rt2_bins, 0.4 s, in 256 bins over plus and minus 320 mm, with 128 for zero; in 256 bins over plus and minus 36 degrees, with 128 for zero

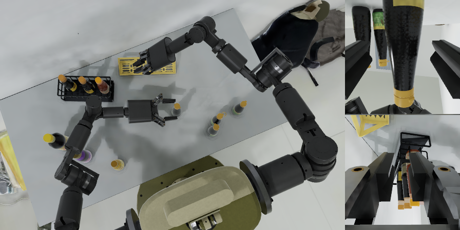R 583 -9 177, 16 66 -73, -98 22 -2, 15. L 377 -89 91, -29 -93 -24, 96 -30 0, 62. Camera 121 34 1503, 17 -7 -98, -39 -92 0

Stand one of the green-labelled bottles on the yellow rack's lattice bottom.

0 128 128 128 128 128 128 200 130 132 138 128 128 128 47
